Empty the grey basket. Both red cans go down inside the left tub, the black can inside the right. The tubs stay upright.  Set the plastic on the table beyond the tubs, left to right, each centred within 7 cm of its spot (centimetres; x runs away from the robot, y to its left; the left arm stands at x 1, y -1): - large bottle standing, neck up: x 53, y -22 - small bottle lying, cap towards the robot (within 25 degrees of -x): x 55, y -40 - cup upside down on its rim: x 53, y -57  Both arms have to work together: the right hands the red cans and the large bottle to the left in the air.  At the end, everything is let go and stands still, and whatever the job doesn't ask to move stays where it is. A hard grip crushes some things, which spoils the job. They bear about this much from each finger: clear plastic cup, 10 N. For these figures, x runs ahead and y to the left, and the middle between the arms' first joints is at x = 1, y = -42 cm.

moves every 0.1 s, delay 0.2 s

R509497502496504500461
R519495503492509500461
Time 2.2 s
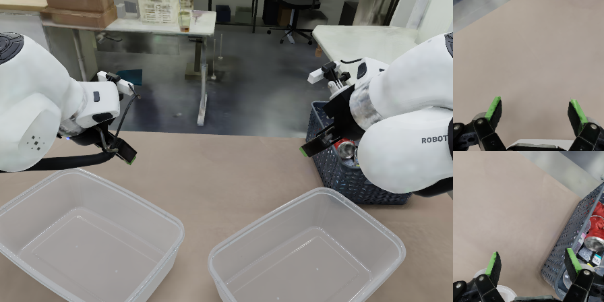C538 R555598390478580555577480561083e611503258 L446612390520586547586507450083e401504265

R526491505489512499464
R526492504488512499474
R525496504488512499483
R525498505488512500492
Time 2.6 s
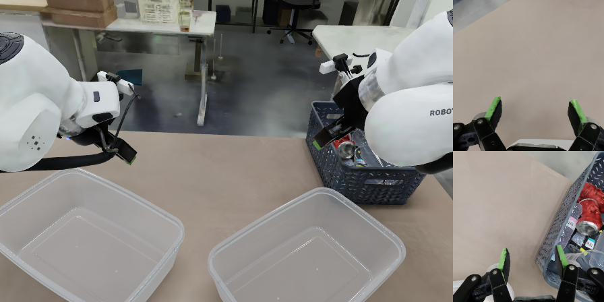C538 R564596392485587546585487551053e610503258 L446612390520586547586507450083e401504265

R525502505488512500500
R525502506488512500500
R524504506488513499500
R524506505488513499500
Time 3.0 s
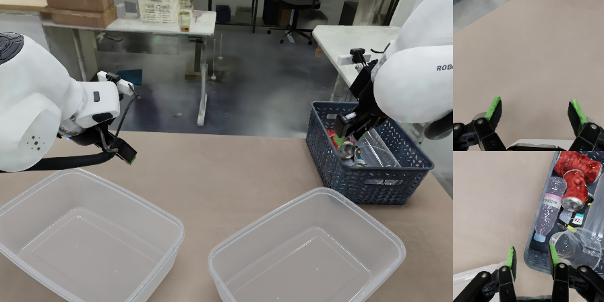C538 R575596393493594532593495536045e608503262 L446612390520586547586507450083e401504265

R524509505488512499500
R523509505489511500500
R514505504493507500500
R510505503494506500500
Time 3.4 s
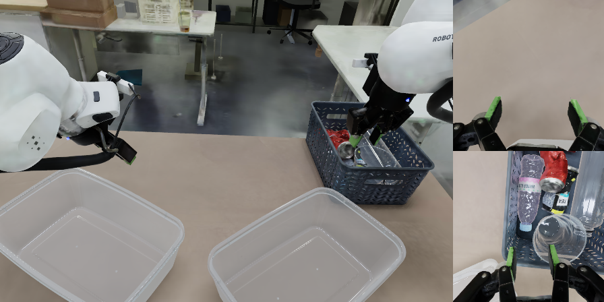C538 R586600395498599516598499518045e607502270 L446612390520586547586507450083e401504265

R509506501494506500500
R512507503494506499500
R509505504495505500500
R504502501497503500500
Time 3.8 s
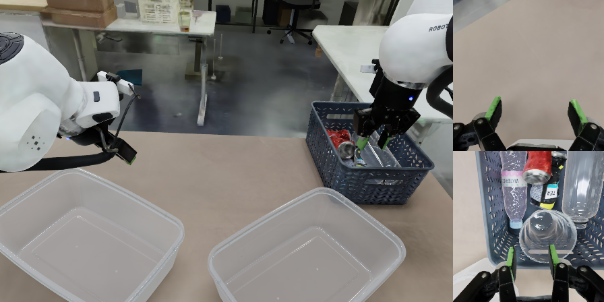C538 R591603396500600507600500509045e607503276 L446612390520586547586507450083e401504265

R504501502498502500500
R505503501498502500500
R506504502497503500500
R506504502497503500500
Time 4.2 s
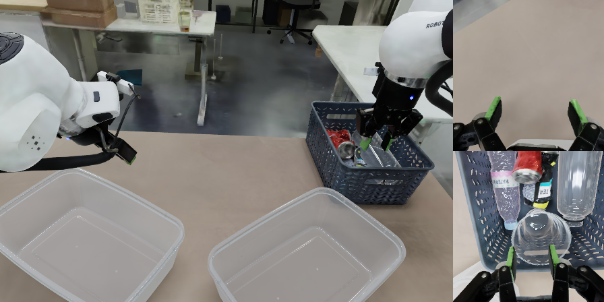C538 R593604396500600503600500505045e606503280 L446612390520586547586507450083e401504265

R505503502497503500500
R503502501498502500500
hold
hold
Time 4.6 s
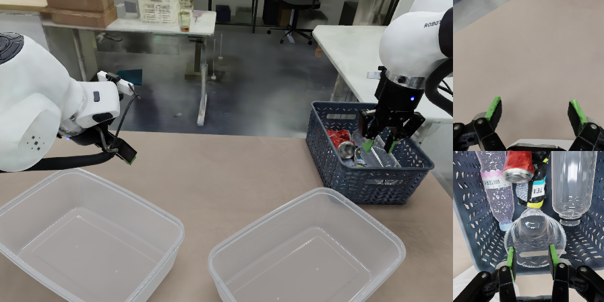C538 R595605397500600500600500502045e606503282 L446612390520586547586507450083e401504265

hold
hold
R500508500500500500512
R501515500500500500512
R501518501500500500509
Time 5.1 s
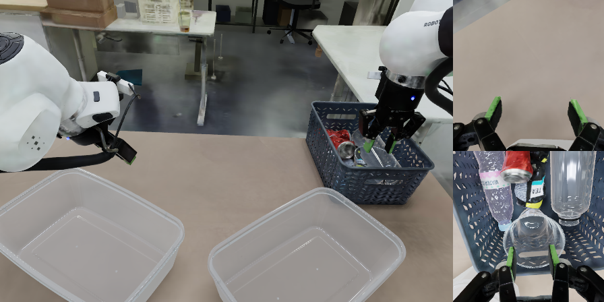C538 R595606396500600500600500502048e606503283 L446612390520586547586507450083e401504265

R502512501
R502507501
R501507500
R500509500
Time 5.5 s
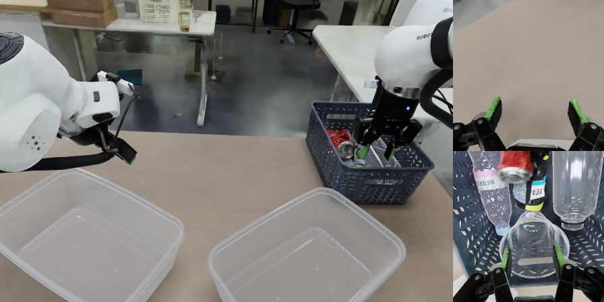C538 R595611396500600499600500501057e606504285 L446612390520586547586507450083e401504265

R500509501
R500508501
R501507501
R501504501
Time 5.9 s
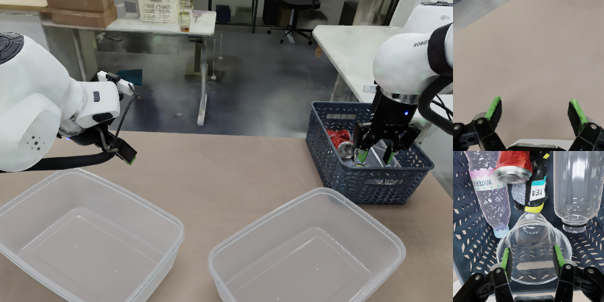C538 R595615396500600499600500501057e606504286 L446612390520586547586507450083e401504265

R501502501
hold
hold
R501503500
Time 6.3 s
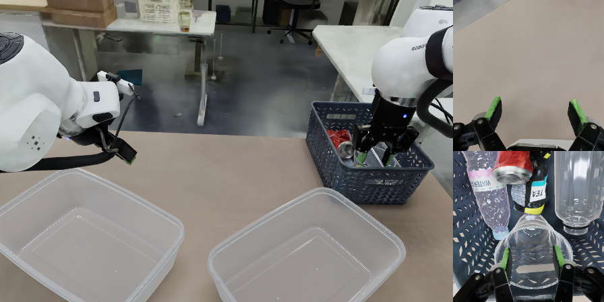C538 R595616396500600499600500501057e606504286 L446612390520586547586507450083e401504265

R501506500
R501505500
R501502501
hold
hold
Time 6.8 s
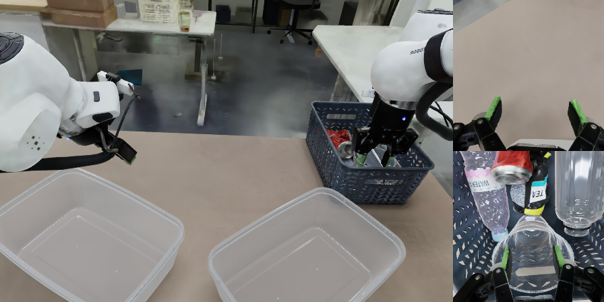C538 R595617396500600500600500502057e606504287 L446612390520586547586507450083e401504265

hold
R500501500
hold
hold
hold
hold
hold
R500501500
hold
hold
hold
hold
hold
R500501500
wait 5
R500501500
hold
hold
hold
hold
R500496500
R500492500
R500492500
R500493499
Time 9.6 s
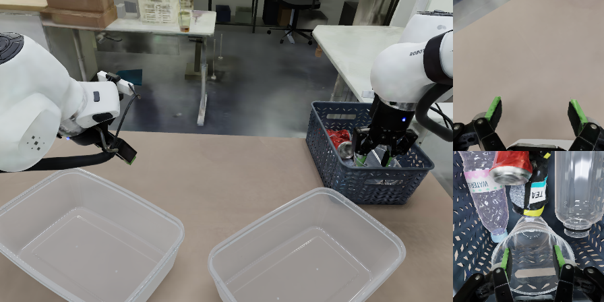C538 R595617397500600500600500502057e606504287 L446612390520586547586507450083e401504265

R500497499
R500497499
R500497499
R500497499
R500497499
R500497499
R500498499
hold
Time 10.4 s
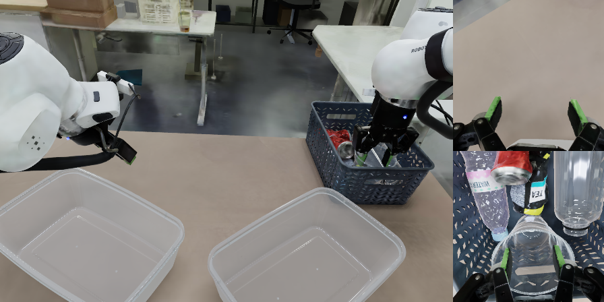C538 R596616396500600500600500502057e606504287 L446612390520586547586507450083e401504265

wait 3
R500502501
R500505501
R500508501
R500508501
R500504501
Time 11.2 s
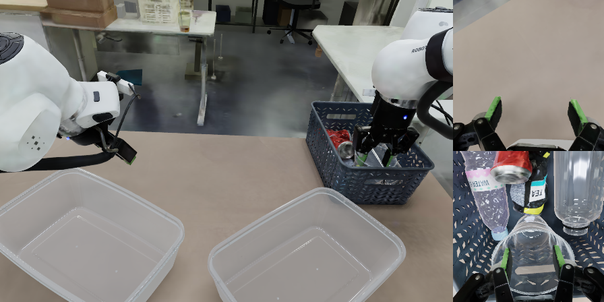C538 R596617396500600500600500502057e606504287 L446612390520586547586507450083e401504265

R500502500
R500502500
R500502501
R500502501
R500502501
R500502501
R500502501
R500502500
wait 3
R500502500
R500502500
hold
hold
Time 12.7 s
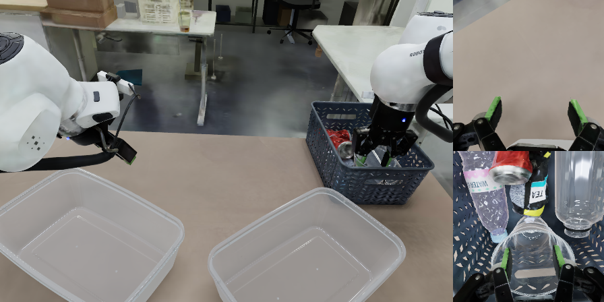C538 R596618397500600500600500503056e606504286 L446612390521586547587506450083e401504266

hold
hold
hold
R500502500
R500502500
R500502500
R500502500
R500502500
R500502500
R500502500
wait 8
R500487500500496500500 L506496505498500497500
R500472500500492500500 L511493511497500495500
R500465499499492500500 L512492513497501495500
R499462498500492501500 L510494511497500495500
R498465500501490502500 L511494509497500495500
R497461500501489502500 L512492511497501495500
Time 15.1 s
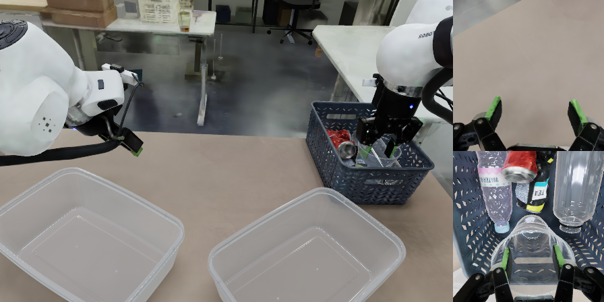C538 R595607397500600500599500513056e606503283 L450609394526586544587499451083e401504269

R498472498500493501500 L508495509498501497500
R492475500503493505500 L509494510497500495500
R488472502506489508500 L513492512496500493500
R490471500505491507500 L512492512496501495500
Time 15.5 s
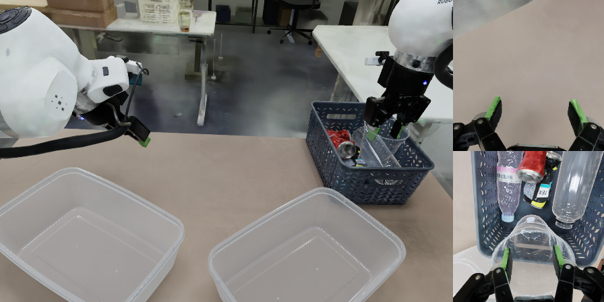C538 R594596398497600502597502526056e607503278 L454606398532586541587492451083e401504273

R488475499506492508500 L513492513496501494500
R482479503508490512500 L515490514495500492500
R480475504510489514500 L520486517494501488500
R480475500510489514500 L520487516493500488500
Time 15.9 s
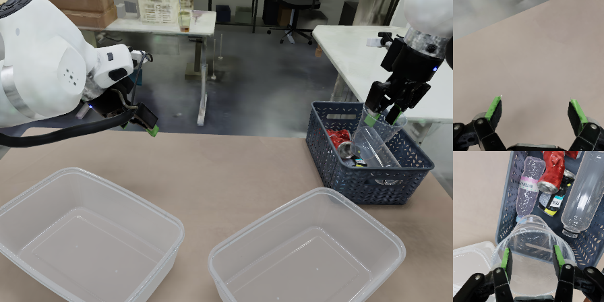C538 R588586399483598512591512540056e608502273 L461602403541584535585479451083e403505278

R478480503510490514500 L519486512492501486500
R478482503510490514500 L518487510492501486500
R477484503510490514500 L516488509492501486500
R475484503511489514500 L516489507492500487500
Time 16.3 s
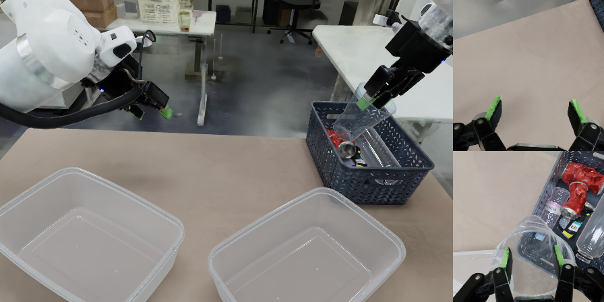C538 R580578401462590521580522555056e611502269 L469596409557578526579458455083e406506284

R475488503511489514500 L515489505493500486500
R474489503510490515500 L513489505493500486500
R473491503510490515500 L512490503492501486500
R473493504511489514500 L513489503492501486500
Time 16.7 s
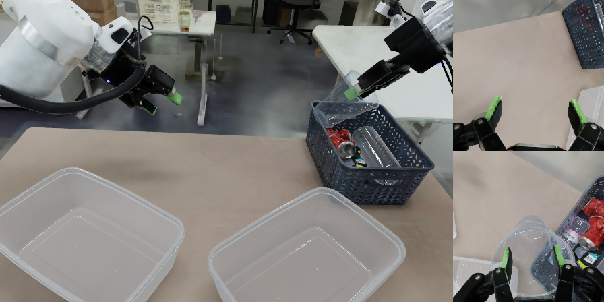C538 R568573402439575526564528572056e613503269 L476591410573566517567436462083e409507289

R471496505511489514500 L512489502493500486500
R470496505511490514500 L511491501493500486500
R470497505511490515500 L510491500493500486500
R470497504511489515500 L509491501493500486500
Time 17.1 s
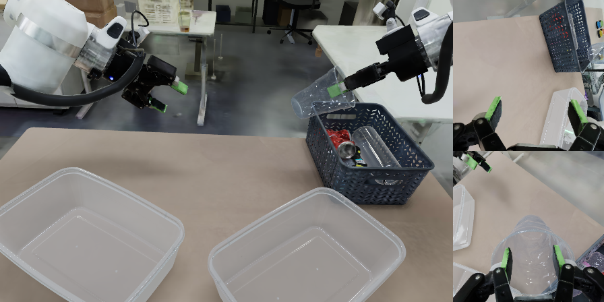C538 R556573404422557525547527584056e613503274 L481587411585552510552420471083e411509294

R470499505511489515500 L510491499493500486500
R469499506511490514500 L510490498492501486500
R468499506511490514500 L509491499492501486500
R469499505511489515500 L508491499492500486500
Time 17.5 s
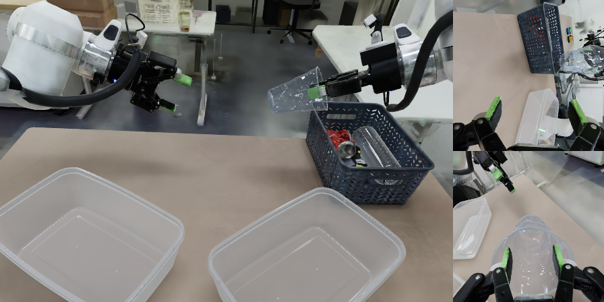C538 R544575406409538520529521593056e610504283 L486583410594534505534408481083e412510298

R470499506511489515500 L509491498493499486500
R472499506510490514500 L509492497493500487500
R481496504507494509500 L505495498496500492500
R485494503506495507500 L503496500497500494500
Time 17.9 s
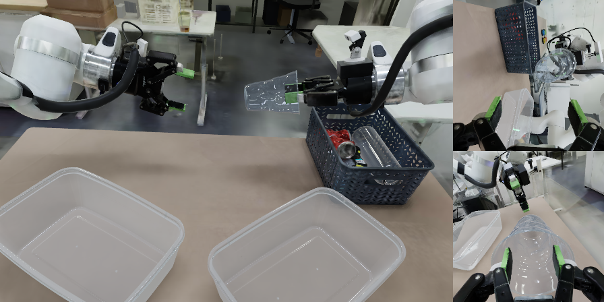C538 R533578407402519511513514598056e605506294 L489580409598517502518402490083e413512301

R486492502506495508500 L504493499497500494500
R484496503506494508500 L504496498496500493500
R487499504505496506500 L502498499497500494500
R492493501504497505500 L501498499498500496500
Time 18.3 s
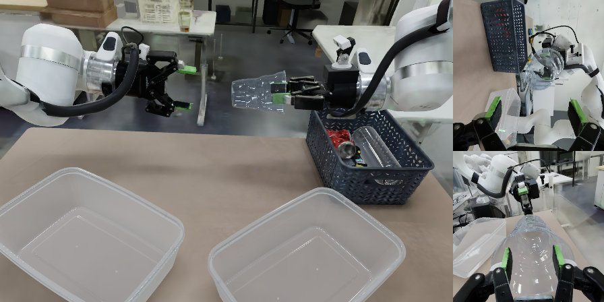C538 R527579408401510505506508600056e601508301 L491579408600509502509401495083e414513302

R494491500503498504500 L501497500499500498500
R494494501503497504500 L501498500498500497500
R492495502504497505500 L502497499498500496500
R492495502504497505500 L501499499498500496500
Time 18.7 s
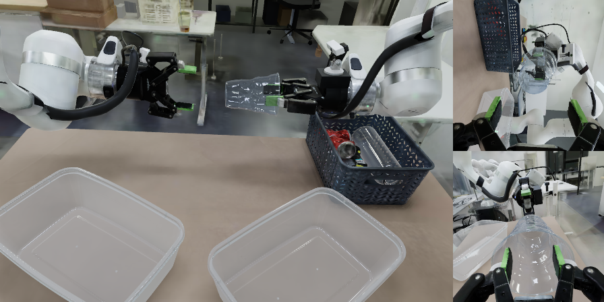C538 R524579408400505501502504600056e598511306 L492578408600504501504400498083e414513304

R493494502503497505500 L501498499499499497500
R495493501502498503500 L501498500
R498493501
R500492500
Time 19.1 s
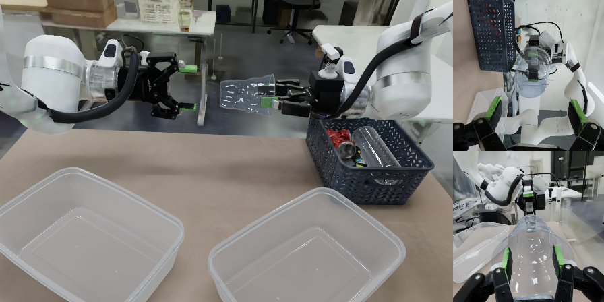C538 R521580409400501499499502600056e597513309 L492577408600500502500400500083e414514304

R500492499
R499492499
R499495499
R500496500
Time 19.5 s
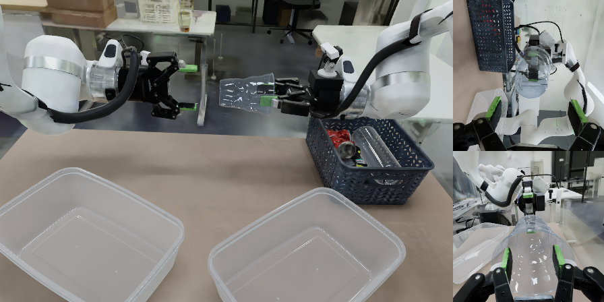C538 R521579409400501499499501600056e597513309 L492577408600500502500400500083e414514304

R500496500
R500496500
R499496500
R499496500
R500497500
R500497500
R500497500
R500497500
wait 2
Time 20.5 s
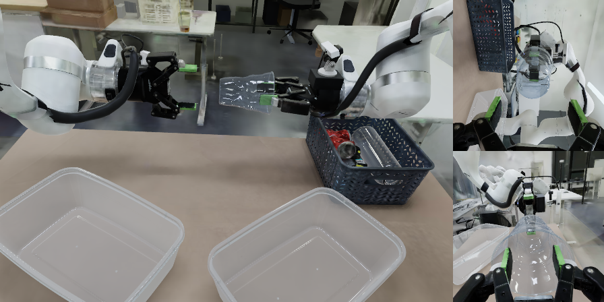C538 R521578409400500499499501600056e597513309 L492577408600500502500400500083e414514304

hold
hold
L510501502499501500483
L519502504499501500483
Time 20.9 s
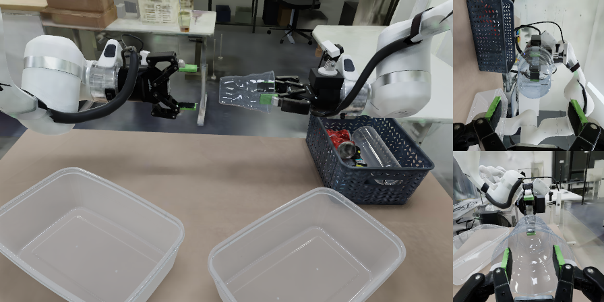C538 R521578409400500499499501600056e597513309 L492577408600500502500400500083e415514304

L517502505500500500486
L513502504
L510500502
L514500502
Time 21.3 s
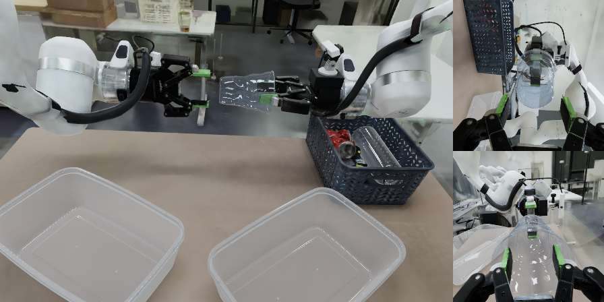C538 R521578409400500499499501600056e597513309 L499577409600500502500400500066e417515306

L512501502
L508501502
L506501501
L508501501
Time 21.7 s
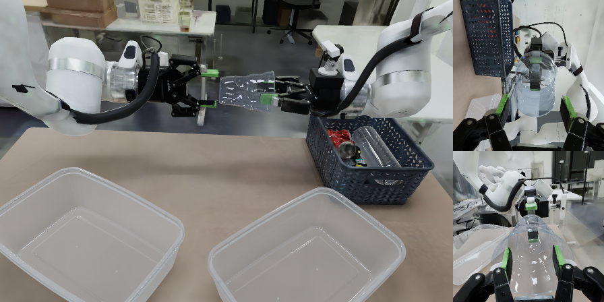C538 R521578409400500499499501600056e597513309 L503577409600500502500400500066e418515306

L509501501
L508500502
L505500502
L502501501
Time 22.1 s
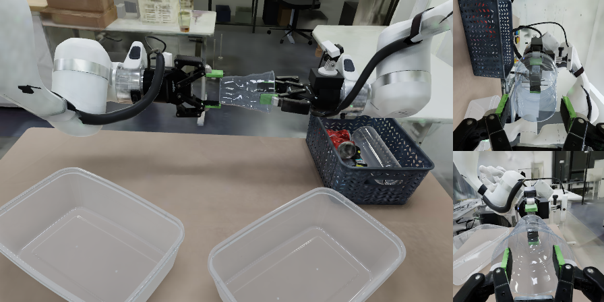C538 R521578409400500499499501600056e597513309 L506577409600500502500400500066e418516306

hold
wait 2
L504500501
L507500501
L509500501
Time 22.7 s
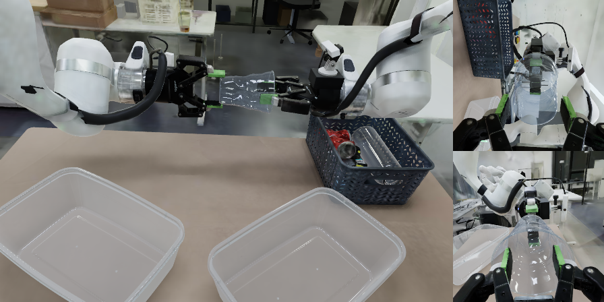C538 R521578409400500499499501600056e597513309 L507578409600500502500400500066e419516306

L508501501
L507500501
L508500501
L506500501
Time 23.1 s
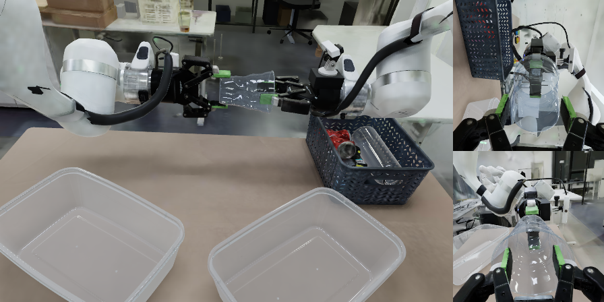C538 R521578409400500499499501600056e597513309 L510578409600500502500400500066e420516307

L502500501
hold
hold
hold
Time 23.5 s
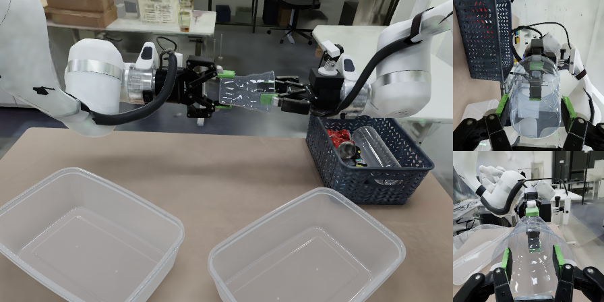C538 R521578409400500499499501600056e597513309 L511578409600500501500400500066e421517307

hold
L501500500
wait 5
L502500500
L502500500
hold
hold
hold
hold
L501500500
L502500500
hold
hold
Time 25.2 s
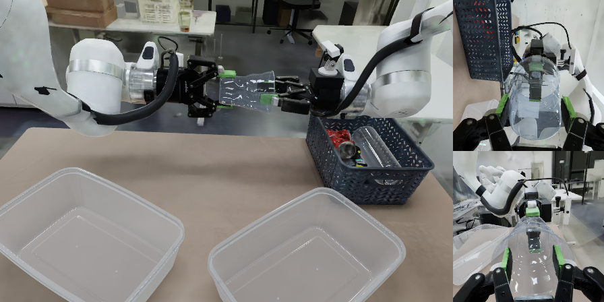C538 R521578409400500499499501600056e597513309 L512578409600500502500400500066e421517307

hold
hold
L501500500
L502500500
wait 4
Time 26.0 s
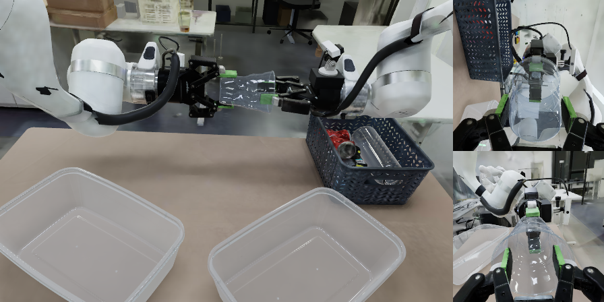C538 R522578409400500499499501600056e597513309 L513578410600500502500400500067e421517307

hold
L502500500
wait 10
R499500500500500500489
R500500500500500500489
R500500500500500500492
R504500503 L496501502
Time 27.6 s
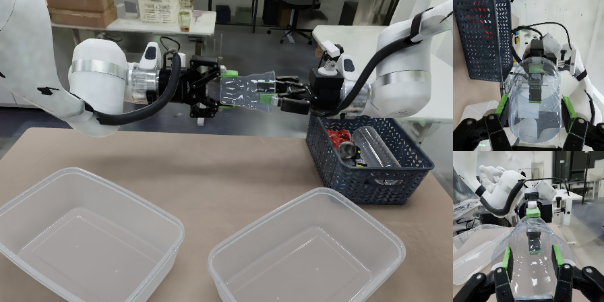C538 R520578408400500498498501600045e597513309 L514577409600500501500400500067e421517307

R504500502 L497500500
R500500500
hold
hold
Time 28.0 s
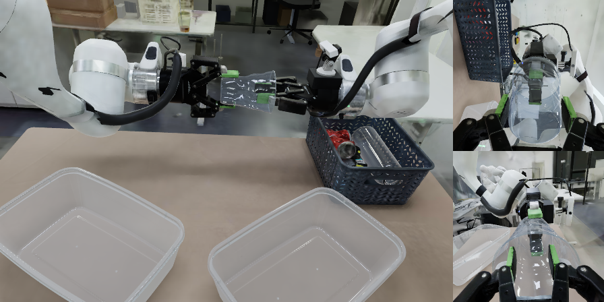C538 R520578408400500498498501600045e597513309 L513578410600500502500400500067e421517307

R503500502
R504500502
R503500501
R503500501
R502500501
R502500501
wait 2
